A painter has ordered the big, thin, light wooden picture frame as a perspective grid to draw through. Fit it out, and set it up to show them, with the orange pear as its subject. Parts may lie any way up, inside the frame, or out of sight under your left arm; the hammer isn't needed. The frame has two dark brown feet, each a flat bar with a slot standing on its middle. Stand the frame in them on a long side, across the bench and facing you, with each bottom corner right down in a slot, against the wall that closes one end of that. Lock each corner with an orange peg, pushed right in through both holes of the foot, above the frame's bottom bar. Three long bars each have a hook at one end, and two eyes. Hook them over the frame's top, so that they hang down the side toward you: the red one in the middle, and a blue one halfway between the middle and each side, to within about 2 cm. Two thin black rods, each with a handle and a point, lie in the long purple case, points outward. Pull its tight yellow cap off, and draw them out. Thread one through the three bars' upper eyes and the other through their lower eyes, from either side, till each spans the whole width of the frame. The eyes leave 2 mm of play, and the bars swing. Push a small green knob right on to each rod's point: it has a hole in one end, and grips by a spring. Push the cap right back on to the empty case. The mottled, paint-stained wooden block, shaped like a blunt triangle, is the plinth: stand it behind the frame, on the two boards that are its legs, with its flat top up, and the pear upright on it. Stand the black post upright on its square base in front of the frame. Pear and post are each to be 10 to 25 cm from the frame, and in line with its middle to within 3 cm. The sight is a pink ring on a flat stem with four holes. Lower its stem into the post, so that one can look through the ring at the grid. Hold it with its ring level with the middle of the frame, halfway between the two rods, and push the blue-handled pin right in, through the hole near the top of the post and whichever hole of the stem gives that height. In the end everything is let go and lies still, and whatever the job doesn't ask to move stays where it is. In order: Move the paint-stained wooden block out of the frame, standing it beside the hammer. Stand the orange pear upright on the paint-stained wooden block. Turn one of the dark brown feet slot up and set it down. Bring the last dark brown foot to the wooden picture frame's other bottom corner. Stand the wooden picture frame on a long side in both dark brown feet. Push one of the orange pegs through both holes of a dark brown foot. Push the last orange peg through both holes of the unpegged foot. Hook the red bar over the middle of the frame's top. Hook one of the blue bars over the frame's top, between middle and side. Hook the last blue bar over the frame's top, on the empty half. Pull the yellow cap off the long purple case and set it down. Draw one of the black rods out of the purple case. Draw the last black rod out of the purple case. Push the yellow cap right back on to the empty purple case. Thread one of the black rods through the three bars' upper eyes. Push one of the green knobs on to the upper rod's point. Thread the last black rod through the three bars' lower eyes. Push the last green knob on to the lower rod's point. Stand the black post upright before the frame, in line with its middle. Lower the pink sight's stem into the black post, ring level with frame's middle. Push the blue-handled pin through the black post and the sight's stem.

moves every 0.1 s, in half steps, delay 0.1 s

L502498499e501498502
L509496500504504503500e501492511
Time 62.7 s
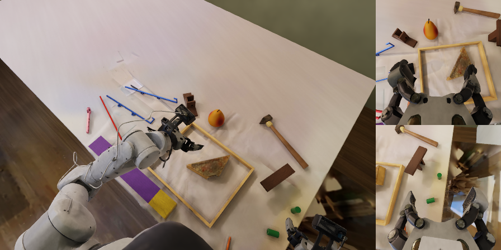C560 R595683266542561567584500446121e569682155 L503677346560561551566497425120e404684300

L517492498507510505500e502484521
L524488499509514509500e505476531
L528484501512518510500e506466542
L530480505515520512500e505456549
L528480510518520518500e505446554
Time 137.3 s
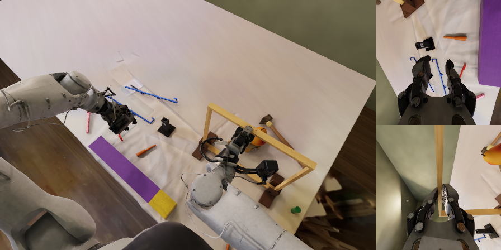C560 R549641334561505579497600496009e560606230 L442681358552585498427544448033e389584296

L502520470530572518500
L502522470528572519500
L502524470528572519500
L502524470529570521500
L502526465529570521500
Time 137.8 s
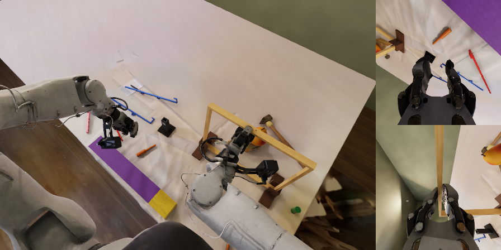C560 R549641334561505579497600496009e560606230 L442687351533594495407533518033e393581297

L503530462526570520500
L503536462524566519500
L504538464522562520500e539480502
L505544466515552519500e544488515
L504550469508544520500
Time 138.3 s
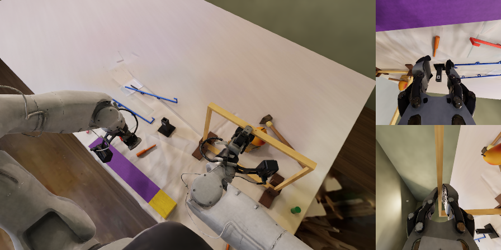C560 R549641334561505579497600496009e560606230 L443695344515599504432507573033e400577297

L504554482499524521500
L505552493491508518500
L504540500491502514500
L503530501494500510500
L501516502
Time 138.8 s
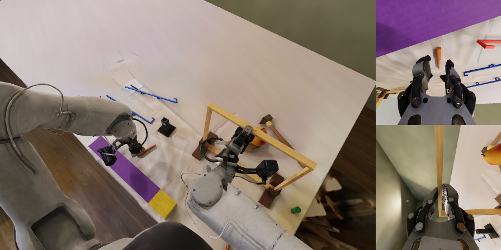C560 R549641334561505579497600496009e560606230 L444706342501600501444500583033e409580305

L498506501
hold
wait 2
L497516499
L497528499
L499538498
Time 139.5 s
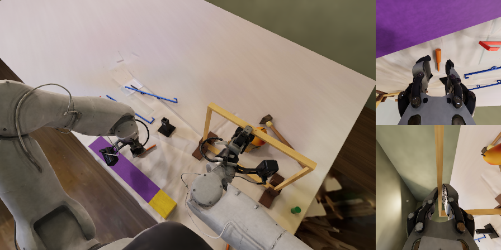C560 R549641334561505579497600496009e560606230 L444709342500600500444500583033e411582308

L499540498
L497536499
L497530499
L498522501
L499516498
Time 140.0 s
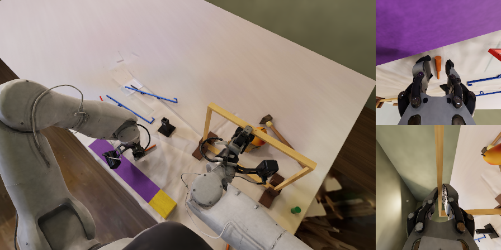C560 R549641334561505579497600496009e560606230 L444718342500600500444500583033e413586313

L500508500
hold
hold
hold
hold
L500502500500500500467
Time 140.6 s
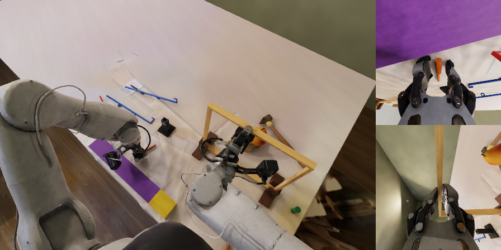C560 R549641334561505579497600496009e560606230 L444719342500600500444500583033e413588314

L500502500500500500467
L500500500500500500480
L498500501500500500485
L498500501500500500486
L500500500500500500486
L500482500
L500462500
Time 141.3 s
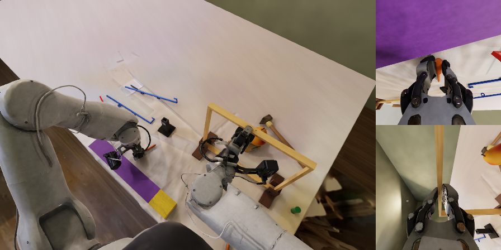C560 R549641334561505579497600496009e560606230 L444718342500600500444500583015e413586313

L523438492497496495490
L545424488494492492490
L590442478489488488490
L624466469484482483490
L634488464482480482490
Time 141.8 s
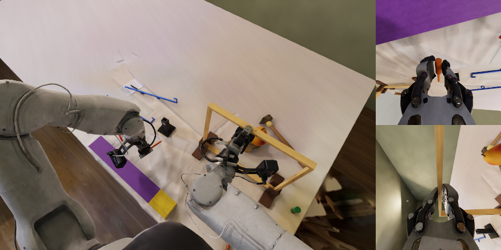C560 R549641334561505579497600496009e560606230 L460704337509599492435512575015e413583310

L634496462482480482490
L631504461482482482490
L628508465482482482490
L610516472485484485490
L597522479487486489490
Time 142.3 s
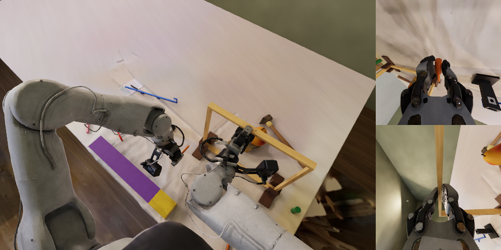C560 R549641334561505579497600496009e560606230 L492705328527594480427534559015e423590317

L566534493492492493490
L541544506
L520540508
L514530506
L506516503
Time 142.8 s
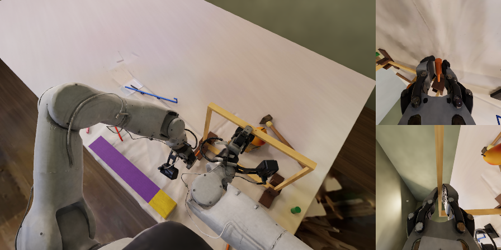C560 R549641334561505579497600496009e560606230 L502713329531593478425538555015e432596321

L504504498
hold
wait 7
R500502500
R500506500
R500506500
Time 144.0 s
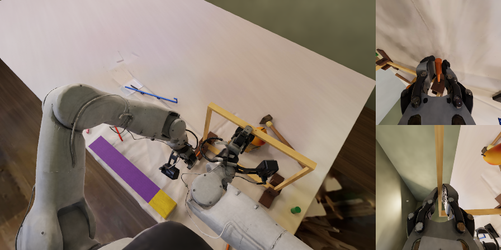C560 R549641334560505580497600496009e560605230 L503714329531593478426538555015e433598322

R500504500e495490498
Re495490498
hold
L506502508
L513502516498500501490
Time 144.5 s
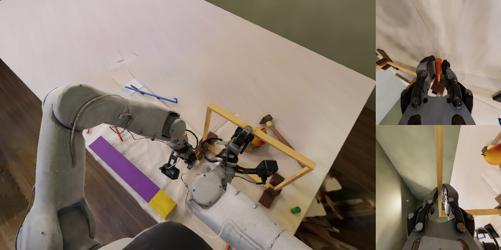C560 R549641334560504580497600496009e558604230 L503714329531592478426538555015e434598322

L515502519
Re482474496 L516502521
Re478468496 L514502522
L514502522
L516502521
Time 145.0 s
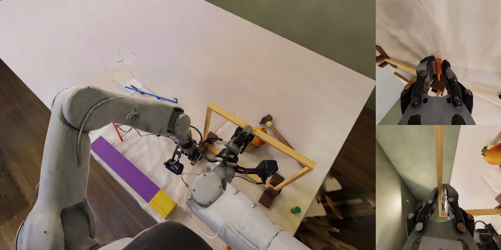C560 R549641334560504580498600496009e556601230 L507714334530592477426538555015e437600322

L516502521
Re476470497 L514502522
Re470466495 L513500520
L512502519
L511502517
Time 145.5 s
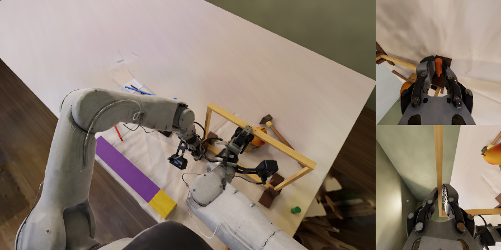C560 R549641334560505580497600496010e553598230 L511714339530592477426538555015e440602323

L509502513
Re480478497 L506502511
Re478476496 L504502507
L504500507
hold
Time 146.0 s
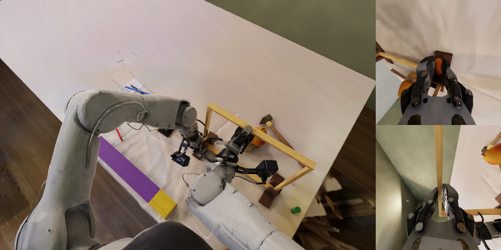C560 R549641334560505580497600496009e551596230 L512714341530592477426538555015e442604323

hold
hold
hold
hold
hold
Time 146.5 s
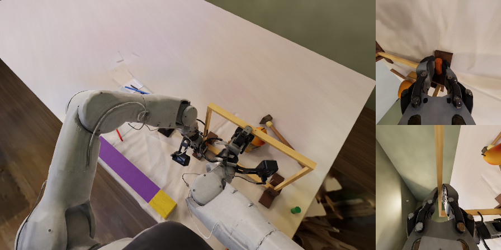C560 R549641334560504580497600496009e550596230 L513714342530592477425538555015e443604323

hold
R502500499500498500524 L500502500500500500514
R502500499500498500524 L500502500500500500511
R500498500500500500519 L500500500500500500509
R499494503
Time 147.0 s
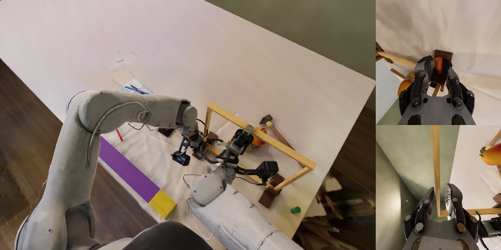C560 R549642334560505580497600495032e550595229 L513714342530592477425538555025e443604323

R497494504
R499496503
hold
R488498486 L496484502
R478496471 L491466505
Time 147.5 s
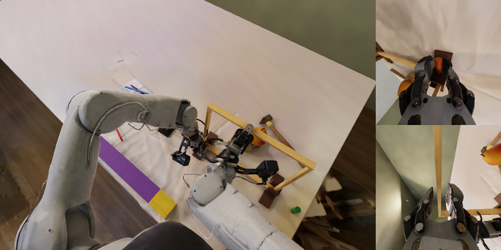C560 R549642333560505580497600496032e550594228 L513713341530592476426538555025e441602323

R458496450503488492500 L486436512
R447496433505478484500 L481416515500496500500
R452504430505462470500 L490392507494486497500
R461504439507452462500 L496380497487476496500
R476510445506450461500 L504374487481466494500
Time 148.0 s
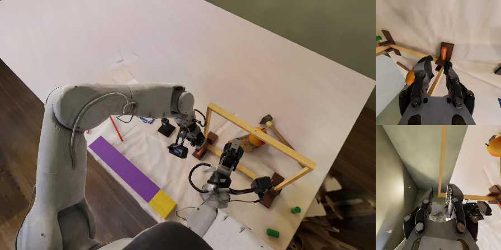C560 R537641321541493591511599502032e548588224 L510694342532591474422541548025e435594320

R479510452506452461500e523488470 L509374479478460496500
R488512459506458463500e541504474 L513374473475458495500
R497518463504462469500 L518374470474454493500
R493520465506462468500 L521376467471450492500
R495518464508462464500e559522471 L523376466469450493500e443480473
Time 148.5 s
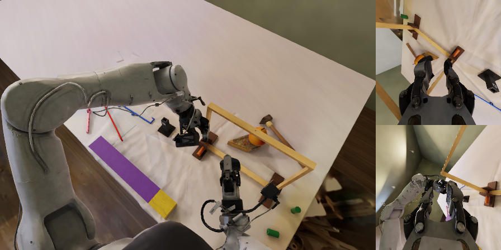C560 R528643309490479597540589523032e554586217 L514660334549582469414551498025e421584312

R498522462510462459500e584534458 L525392471471452492500e455480474
R505526461513462460500 L527404474473454492500
R503534458516460453500 L526422480475458495500
R505538457519460450500e565542457 L526430484476460497500
R509544457521462446500e567546451 L528446490477460499500e517452446
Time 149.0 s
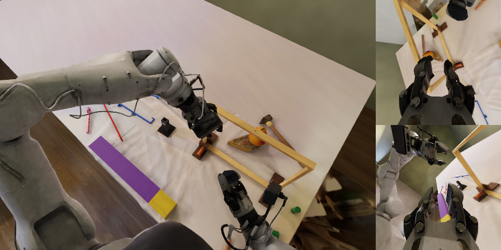C560 R524651297444482581557562554032e567592210 L522636328566570473428548450025e415577304

R513542460526464446500 L531456495478460498500e528450440
R510546459528462445500 L532466501478458498500
R512550458528462445500 L534470500478460498500
R511544456530462446500e526522475 L536478504477460499500
R504538455530460446500e518514475 L542484507477458499500
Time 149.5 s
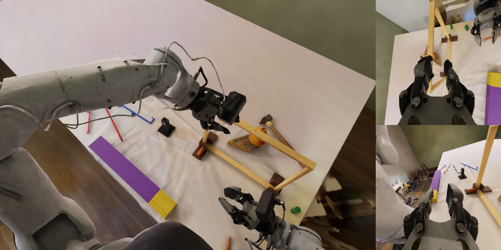C560 R525663285414503551551515585032e576598203 L533626326577562484455535418025e422567292

R502532456529460448500 L544494511477456499500
R497528454528458449500 L548498511475456500500e535490477
R494520454529454451500 L549502513474456498500e532496488
R490516451526452450500 L556502507472456494500
R490516451524452451500 L557522506471456497500
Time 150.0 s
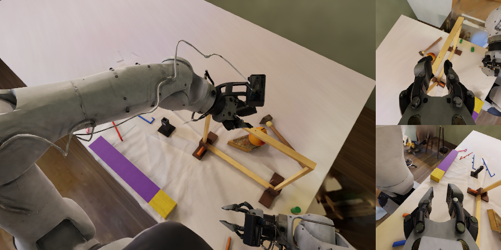C560 R524672271409536518510477597032e575596200 L546623330582557503495513401025e432564285

R489514449522450452500e477464490 L558538508471456497500
R491516448522448452500e475464491 L535546502484474499500
R494518449522450452500 L510548497496494502500
R500526448520450451500 L500530500e502506517
R506532447518450452500 L498514501e496504513
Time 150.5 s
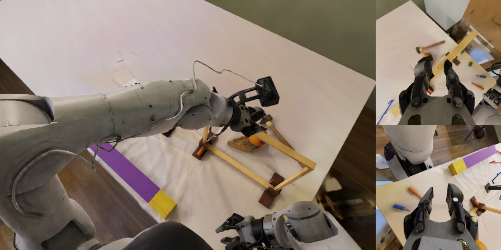C560 R523679257431572491454467582032e568586199 L553633331581557513515501401025e440564284

R513540448517450450500
R517544446514450450500
R521548449513454452500e463470494
R523552449512456453500e467476497
R521556453511462460500
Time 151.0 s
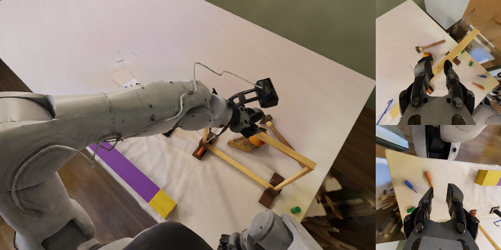C560 R528690246471594482417485553032e558579199 L554632331582557513515500401025e440565285

R516560458509466466500
R508558469503480480500
R501556477500490491500
R500544487
R498532488
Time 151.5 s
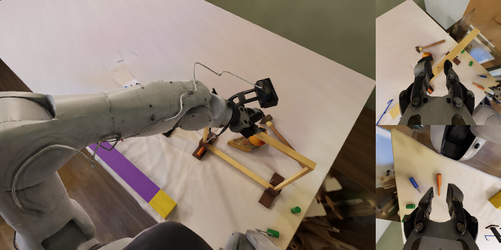C560 R531704240494599485406500535032e554578204 L554633331581557513515500401025e440565285

R501518493
R502508495
R501502497
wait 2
R502514495
R501528493
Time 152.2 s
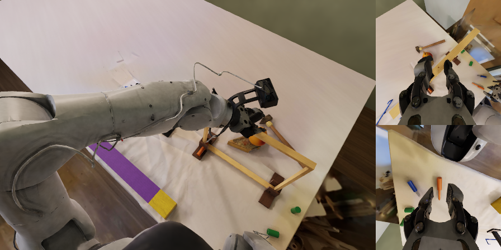C560 R531708239495599485406500535032e555581208 L554633331581557513515500401025e440565285

R500536491496502500500
R497540490
R499536494
R500530491
R500522496
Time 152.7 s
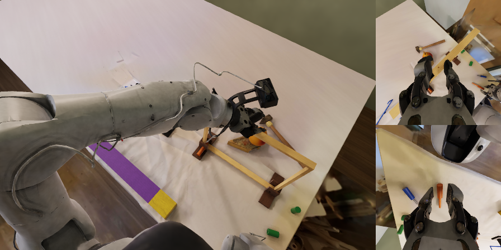C560 R531716237495598483406501535032e557585213 L554633331581557513515500401025e440565285

R501516497
R502508499
hold
hold
hold
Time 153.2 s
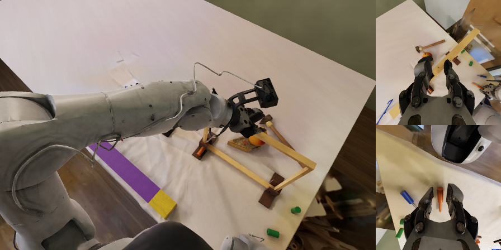C560 R531718237495598483407501535032e558587215 L554633331581557513515500401025e440565285

R500500500500500500468
R500500500500500500468
R500500500500500500480
R500500500500500500486
R500500500500500500486
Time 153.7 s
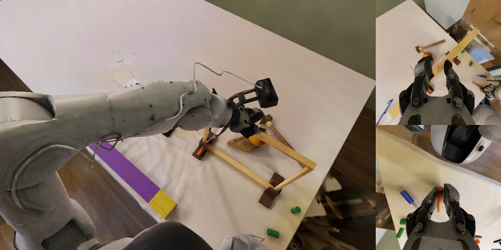C560 R531718237495598483407501535015e558587215 L554633331581557513515500401025e440565285

R500500500500500500486
R500484500
R500466500
R510440515504502503490
R521424527505506506490
R552440565512514514490
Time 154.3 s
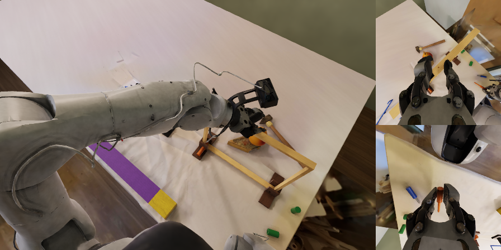C560 R532710237492598482407499536015e558583210 L554633331581557513515500401025e440565285

R578462593516520521490
R591484601515524524490
R589498598513524525490
R587508592513522525490e563568508
R582512588512520523490e558572512
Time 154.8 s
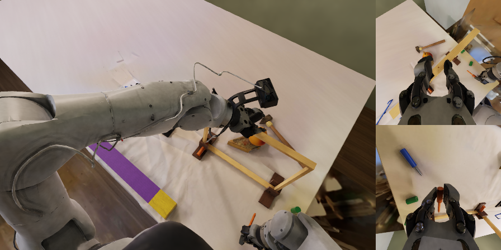C560 R550703260471596497416476549015e567588204 L554633331581557513515500401025e440565285

R568518575510518519490
R558524567508514516490
R537534546505508509490
R525544530
R511536517
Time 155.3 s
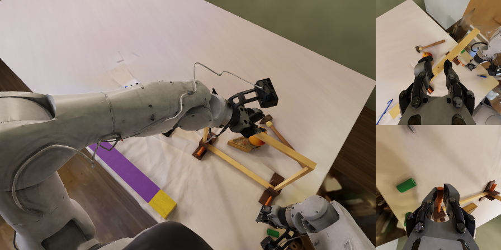C560 R565709276460591508426463556015e576603208 L554633331581557513515500401025e440565285

R508526511
R501512506
R497504504
R496498502
hold
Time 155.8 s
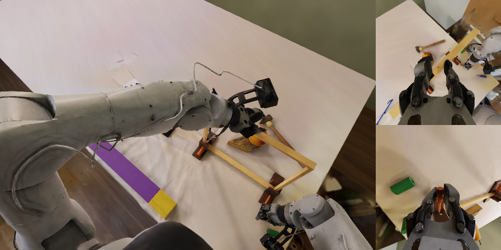C560 R566714278459591507426463556015e577607212 L554633331581557513515500401025e440565285

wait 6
R504498503502498499490 L500508500
R505500506502494499490 L500516500
R505500506502494499490 L498518501
R502502504502494499490 L498514501
L499510503
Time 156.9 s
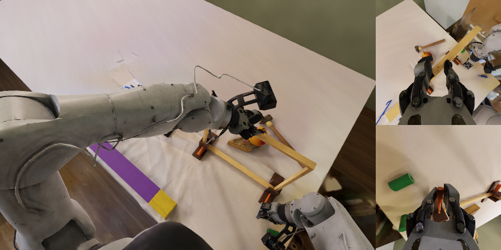C560 R567713279460591508424462553015e576608212 L553635330582557512515500401025e440565286

L501508502
L500506500
hold
hold
hold
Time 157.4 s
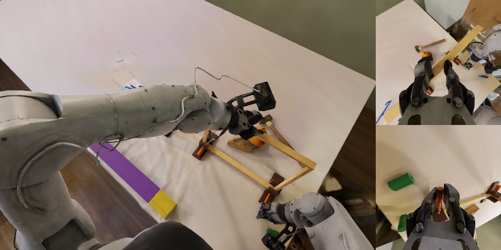C560 R567714279460591507424462552015e576608213 L554636331582556513515500401025e441565286

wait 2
R506500511
R512500519
R517500523
R517502523
R517500523
R517500523
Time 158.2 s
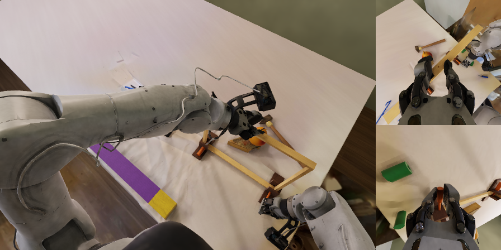C560 R570714283460591507423462552015e576611216 L554636331582556513515500401025e441565286

R517500523
R517502523
R516502521
R512500519
R510500515
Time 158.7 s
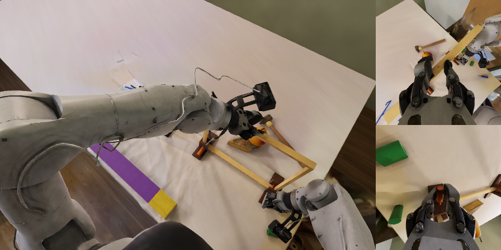C560 R574714288460591507423462552015e575615220 L554636331582556513515500401025e441565286

R508500511
R507500510
R504500507
R503500505
R502500504
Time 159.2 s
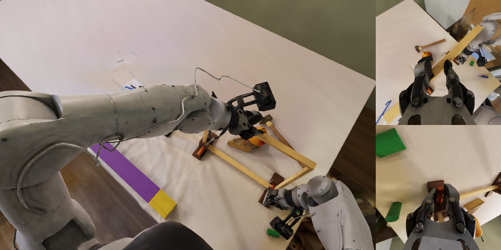C560 R576714290460591506423462552015e574618221 L554636331582556513515500401025e441565286

R502500504
hold
hold
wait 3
L500492500
L500482500
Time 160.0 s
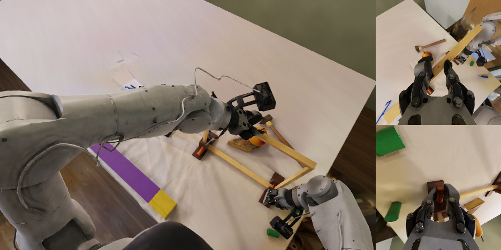C560 R576714291460591507423462552015e574618222 L553636330581557513515500401025e440565286

R498500501 L501472502
R495500503 L504464503
R493500504 L505468502
R493500504 L504480503
R495500503 L504486503
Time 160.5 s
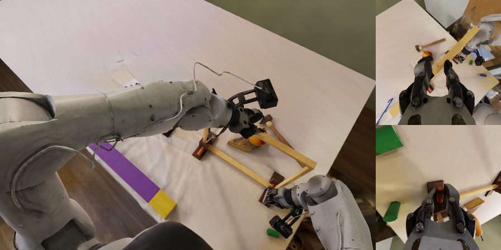C560 R576714291460591507423462552015e574618222 L553633330581558512515500401025e440565285

L504486503
R497500499 L504486503
R499500498 L504486503
L504490503
L503494501
